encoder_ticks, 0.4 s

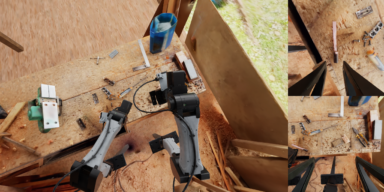R joints -14 77 97 -84 -6 -11, 273 -248 311, 45 0 -89, -2 -100 -1, 98. L joints -41 99 72 -64 -23 -109, 268 51 100, 24 32 -92, 91 -41 10, 40. Camera 141 -98 871, 25 -10 -96, -37 -93 0
1890,2922,3155,1091,1976,1923,98,1577,3176,2862,1317,1785,811,40

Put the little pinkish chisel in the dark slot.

1890,2922,3155,1091,1976,1923,98,1564,3183,2892,1300,1807,773,39
